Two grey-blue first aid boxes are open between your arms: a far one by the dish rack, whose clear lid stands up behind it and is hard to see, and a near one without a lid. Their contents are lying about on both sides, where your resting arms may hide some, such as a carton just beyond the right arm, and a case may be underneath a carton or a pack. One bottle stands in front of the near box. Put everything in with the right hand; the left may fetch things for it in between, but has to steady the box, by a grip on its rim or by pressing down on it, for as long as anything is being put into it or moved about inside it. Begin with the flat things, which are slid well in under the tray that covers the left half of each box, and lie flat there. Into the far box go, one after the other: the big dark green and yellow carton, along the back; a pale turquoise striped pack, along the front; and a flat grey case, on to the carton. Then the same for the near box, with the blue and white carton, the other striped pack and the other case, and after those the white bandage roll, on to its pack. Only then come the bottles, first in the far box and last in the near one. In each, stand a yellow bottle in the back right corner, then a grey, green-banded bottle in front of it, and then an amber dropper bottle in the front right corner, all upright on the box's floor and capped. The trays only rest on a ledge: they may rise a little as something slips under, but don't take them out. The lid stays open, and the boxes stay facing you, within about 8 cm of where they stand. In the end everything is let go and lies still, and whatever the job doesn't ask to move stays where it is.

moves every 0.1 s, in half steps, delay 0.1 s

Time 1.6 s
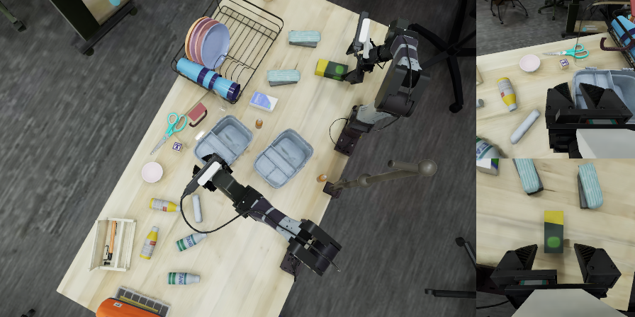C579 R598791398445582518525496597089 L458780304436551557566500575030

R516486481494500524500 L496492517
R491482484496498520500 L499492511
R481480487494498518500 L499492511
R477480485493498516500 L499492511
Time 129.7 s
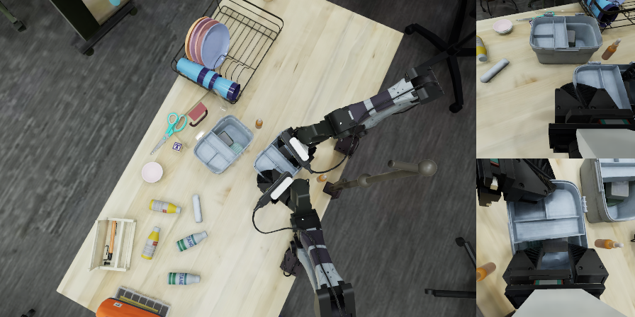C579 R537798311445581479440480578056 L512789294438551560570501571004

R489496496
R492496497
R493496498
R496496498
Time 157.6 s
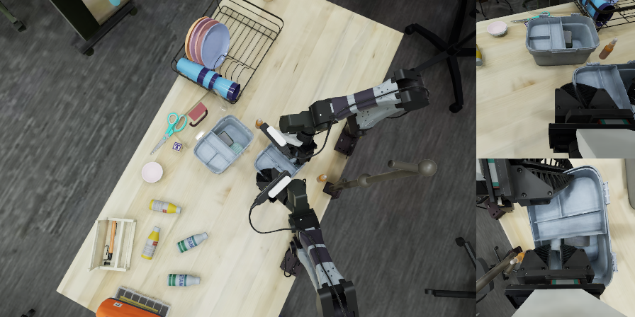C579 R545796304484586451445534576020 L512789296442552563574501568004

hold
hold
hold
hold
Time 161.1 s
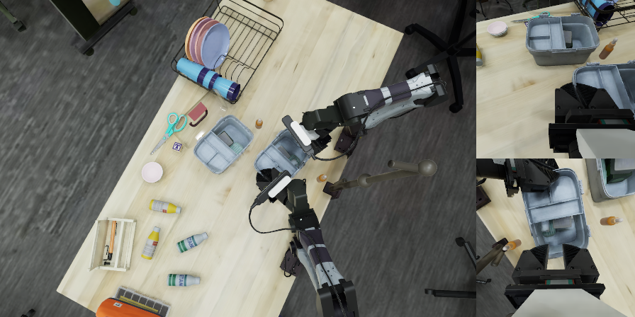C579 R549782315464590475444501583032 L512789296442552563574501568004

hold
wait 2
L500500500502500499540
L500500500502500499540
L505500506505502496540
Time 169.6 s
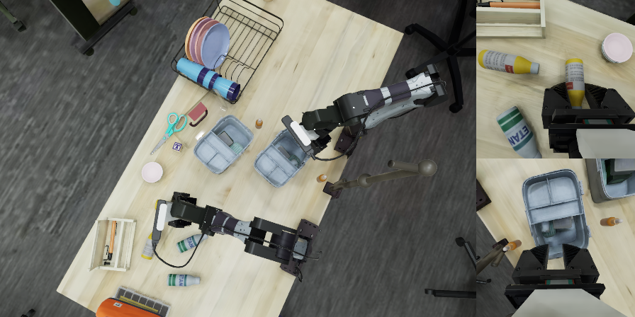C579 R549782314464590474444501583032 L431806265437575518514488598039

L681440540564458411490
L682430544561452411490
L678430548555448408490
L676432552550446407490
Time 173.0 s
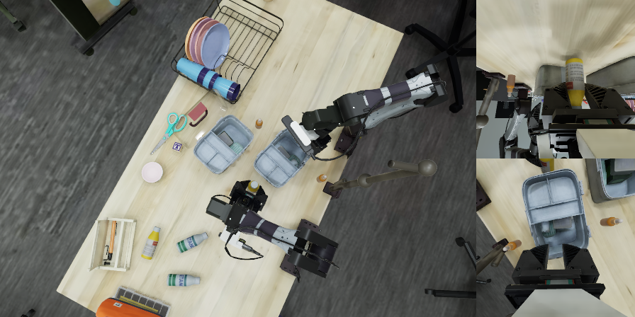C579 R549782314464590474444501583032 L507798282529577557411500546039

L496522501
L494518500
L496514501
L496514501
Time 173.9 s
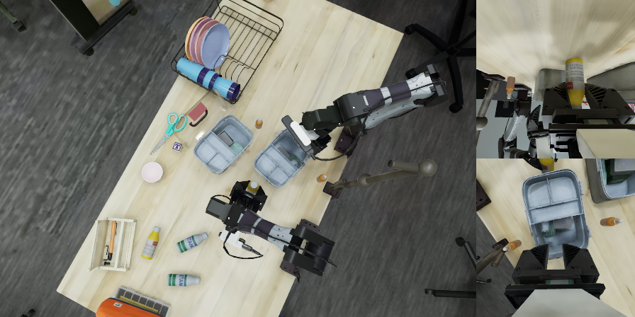C579 R549782314464590474444501583032 L507800282530576557411502545039

L497506500
L496506498
L497506497
L497506497
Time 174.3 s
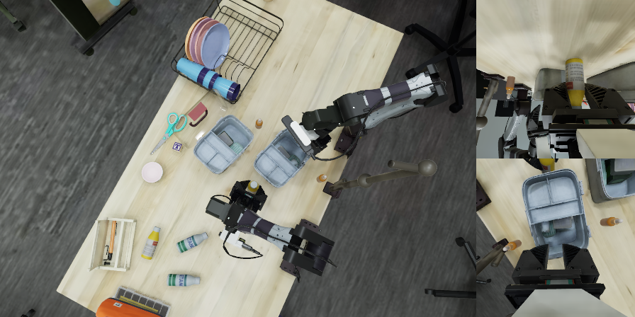C579 R549782314464590474444501583032 L507800282531576557411502545039

L497506497
L497506497
L497504497
L497504497
R500500500500500500534 L497504497497500503518
R500500500500500500534 L497504497497500503518
R500500500500500500518 L499504498498500501517
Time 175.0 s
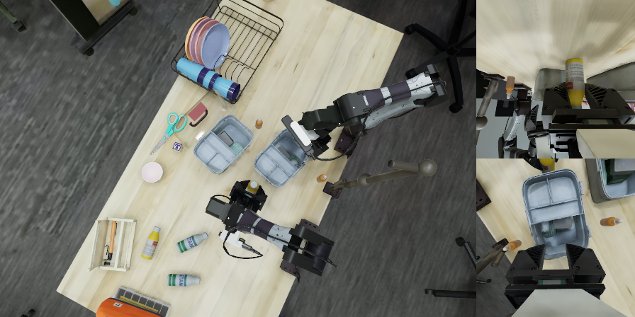C579 R549782314464590474444501583057 L507801282530577557411502545047

L503496500
L506492500
L506492500
R484494490497500503500 L516478491500500494500
R467488480495500507500 L525464484498502489500
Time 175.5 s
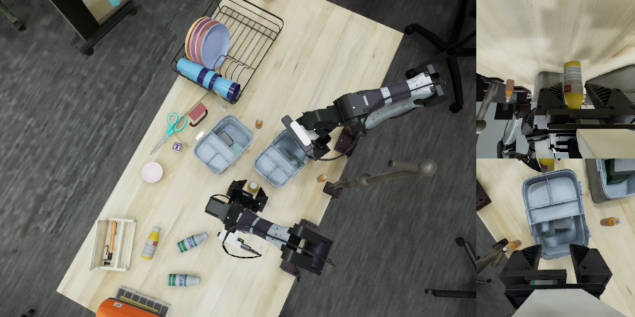C579 R549782314464590475444501583066 L506802282530578556411502545056

R443476462490494513500 L523434480498502489500
R422464443487490519500 L513406481499504493500
R400452420481484527500 L497384479
R385444406476480531500 L496378474
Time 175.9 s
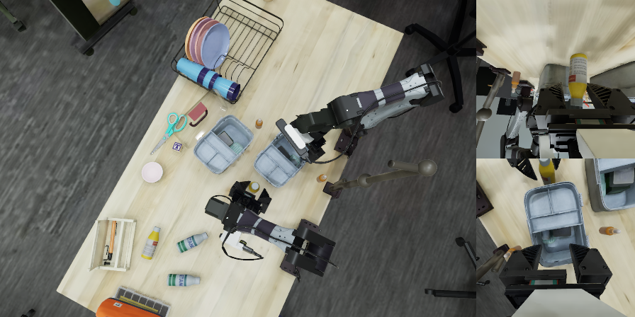C579 R542781310463588472441501581066 L509794280534577554412507546056

R379444398473476533500 L477400483505508515500
R378442397472474532500 L456422495506516532500
R388450403477476528500 L435450511507532554500
R400454414480478525500 L419468522507546573500
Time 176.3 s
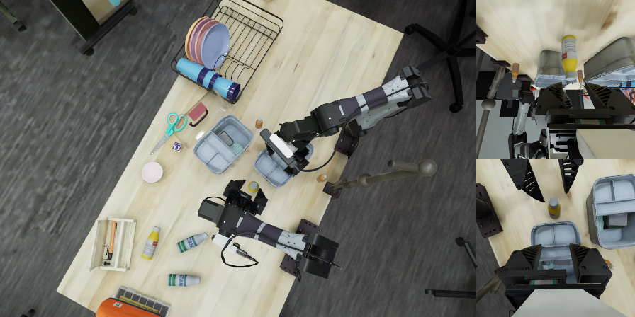C579 R525776297458581459433503574066 L503780279529579555413498550056

R419462427484482521500 L411478534505558585500
R434466438487486516500 L404482545504564594500
R453474454489490512500 L397480549501566599500
R464478465492492509500 L393480550501566602500
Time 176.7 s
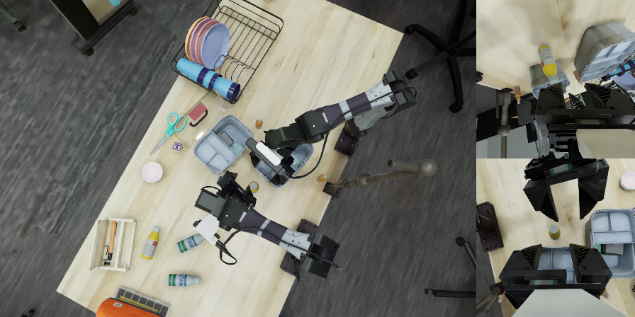C579 R513772288456575451428502569066 L493777284514585551436469570056

R479486476495494507500 L388476551499566606500
R487488482495496507500 L384470552499564609500
R491490484497496505500 L384464555497562613500
R493492485497496505500 L384462555494562616500
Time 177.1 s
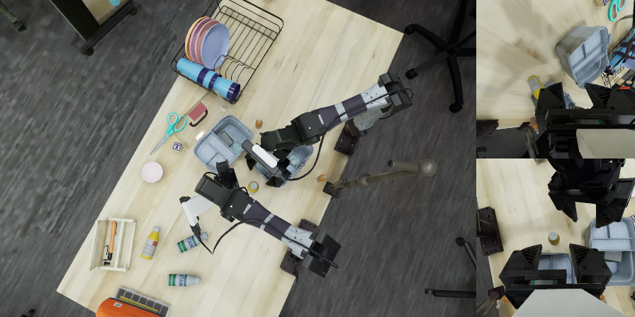C579 R511771286455574450427502568066 L482776292492586550480450584056

R494492487497496505500 L388458554491558618500
R494492487497496505500 L385446556492556623500
R494492487495498504500 L388438557493550621500
R495496491 L392430555495546623500
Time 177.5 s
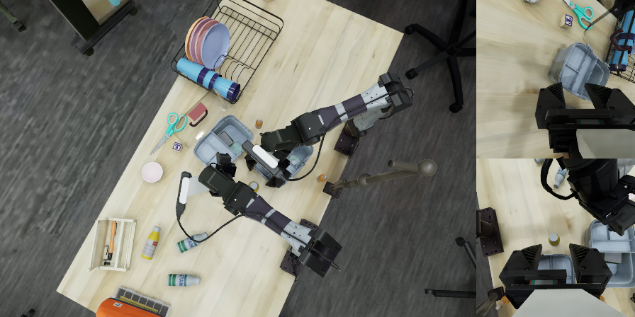C579 R510770285455573449426502567066 L472778299470581551528457586056

R496498495 L402432552497538613500
L411436547498532605500
L421440544498524593500
L429448540501520584500
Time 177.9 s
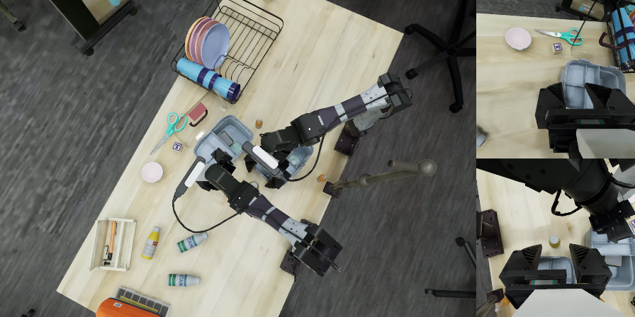C579 R510770284454572448425501567066 L463779305448565556562483577056

L448472529500512558500
L466492516498508538500
L474482512502504527500
L474470512505502522500
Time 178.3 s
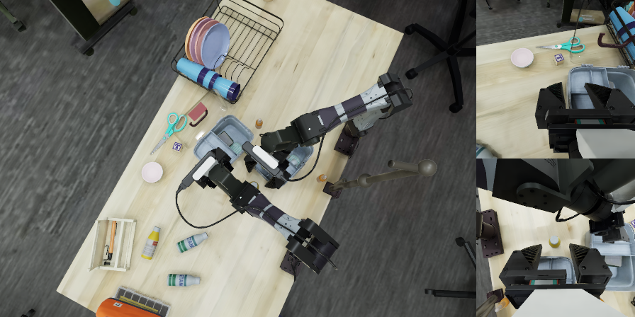C579 R510770284454572448425501567066 L461782306442559557568496573056

L475462514507500520500
L475462514508500519500
L476464512507500518500
L476464512507500518500
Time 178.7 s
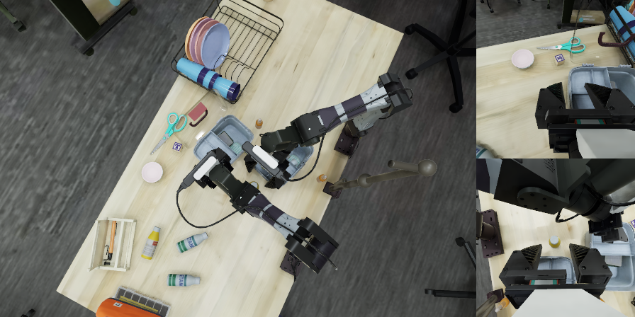C579 R510770284454572448426502567066 L460782306441558557568497573056

L479468510506500516500
L484474509505500512500
L490480506504500507500
L494488505
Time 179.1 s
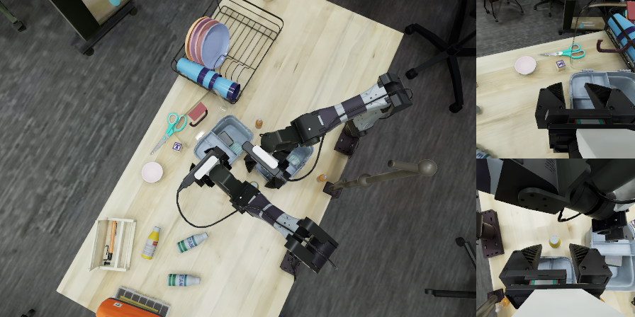C579 R510770284454572448426502567066 L458779307438553558569500573056

L497492503
L497494503
L498496501
L498496501
L498496501
L498494501
L498496501
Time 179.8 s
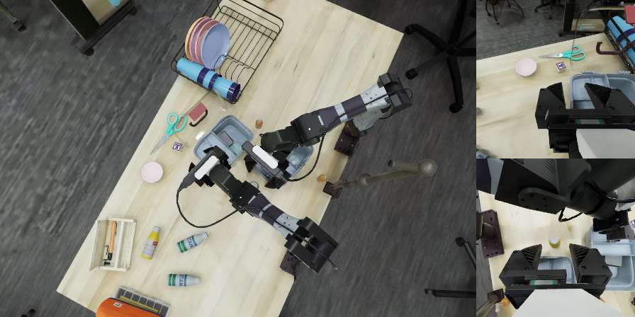C579 R510770284454572448426502567066 L458779308438552558569500573056

hold
hold
L502504499
L502504499
R492506494500500503500 L498506501503500503474
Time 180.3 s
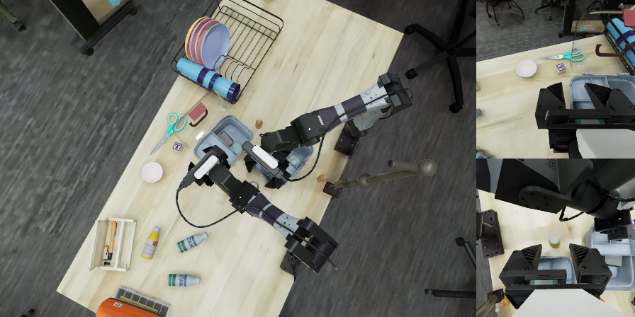C579 R510770284454572448426502567066 L457778308437552559569500573056

R481510487498502507500 L495510504504500505474
R473528478498502507500 L497526503504500505486
R471546472499500508500 L500544497
R482566473 L505558493
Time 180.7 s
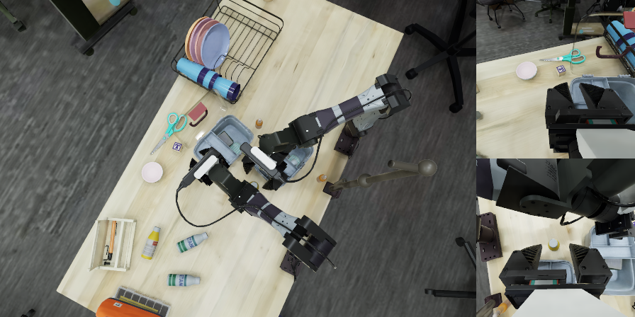C579 R507771282453570447426501567066 L456779309437550559568501573030

R492578481501500502500 L506560492499500498500
R501566492503502497500 L508546493
R502550499503502497500 L508534493499500498500
R501528502 L508522493
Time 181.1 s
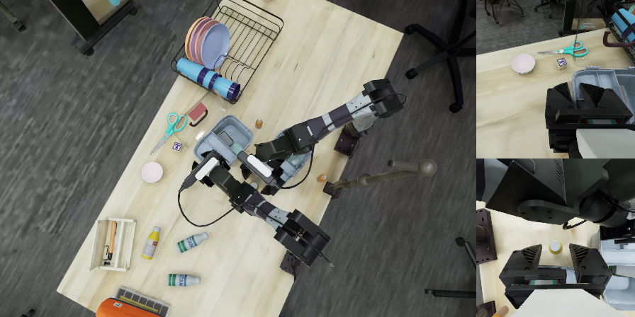C579 R507782279455572447425502566066 L457787308437552558569500573030

R503518500 L506516495
R503516500 L508514493
R504516502 L508514493
R504516502 L508516493
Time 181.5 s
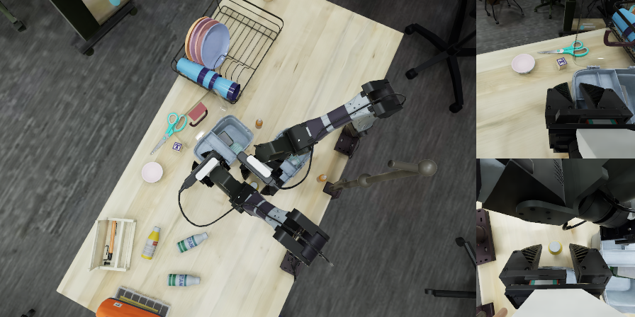C579 R506783279455572447425502566066 L457788308437551559569500573030

R507518502 L510516494
R504514502 L509514495
R503508500 L505508496
hold
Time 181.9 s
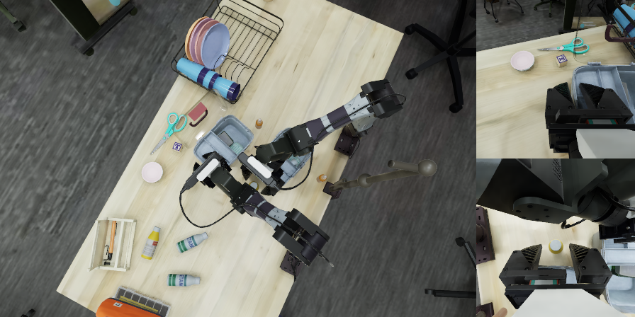C579 R507785279455572448425502567066 L458790308438552558569500573030

hold
hold
hold
hold
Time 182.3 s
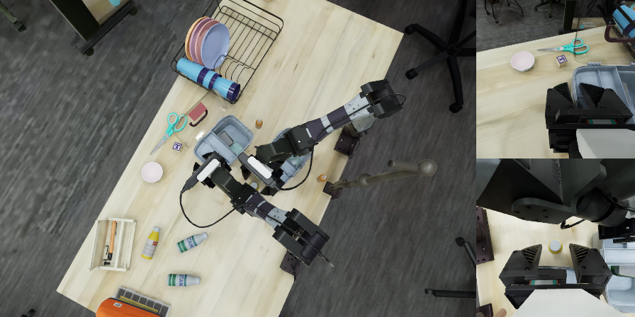C579 R507785279454572448426501567066 L458789308438552558569500573030

R501500502500500500460 L500500500500500500469
R500500500500500500460 L500500500500500500469
R500500500500500500460 L500500500500500500489
R500500500500500500474
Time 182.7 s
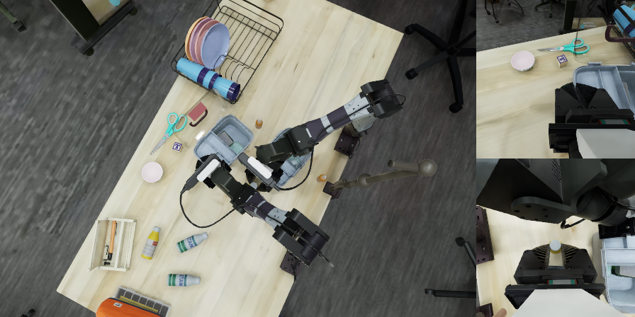C579 R507785279455572448426502567024 L458789307437552558568500573004

R500498500500500500477
R500498500500500500477
R500500500500500500477
R509490508503500495490
R517482514505502488490
R518444524505508485490
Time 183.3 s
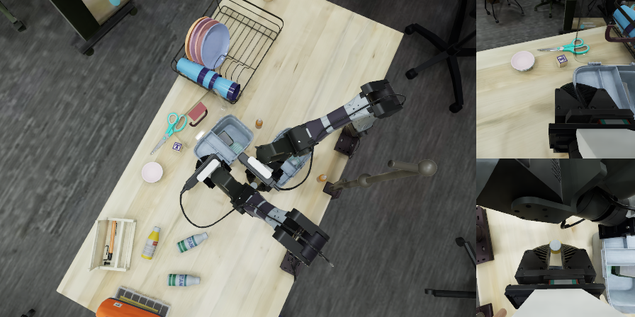C579 R507785279455573448426502567024 L458789307437552558568500573004

R516406537507514484490
R497362552505522493490
R481328564501528504490
R465326591498540510490
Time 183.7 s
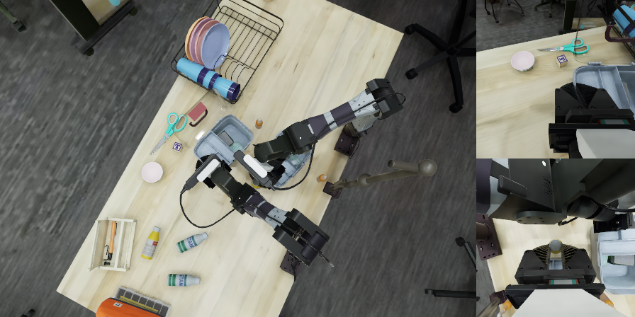C579 R508776283459579454430505571024 L458789307437552558568500573004

R459342609499548511490
R453380630498554510490
R449406641498558510490
R446436649498562513490
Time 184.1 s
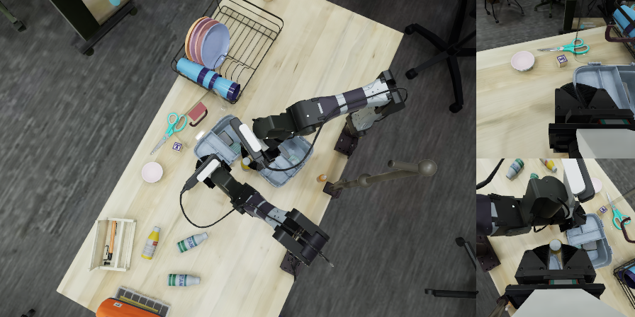C579 R499756299445576465449502586024 L458789307437552558568500573004

R442452650497564515490
R444472635499558517490
R445484621499552517490
R453502598500542516490
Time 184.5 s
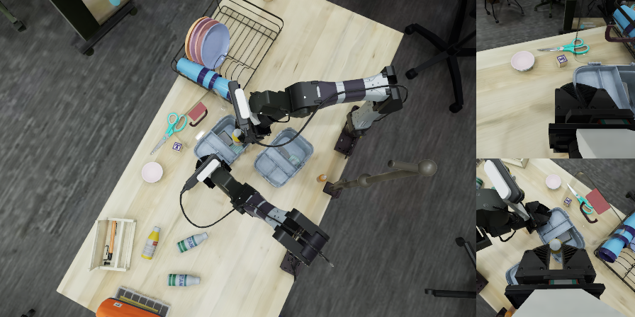C579 R492753322436575484478501597024 L458789307437552558568500573004

R458516583499536511490
R470520557499526508490
R480514538501516507490
R484496521499510508490
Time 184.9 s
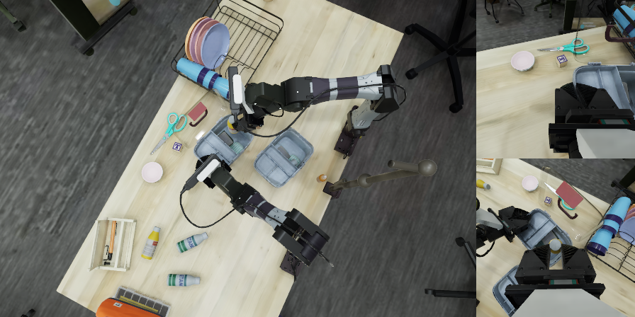C579 R488761334435576495495502600024 L458789307437552558568500573004

R485482516501506510490
R484476511502504511490
R484476511502504511490
R485476510501504510490
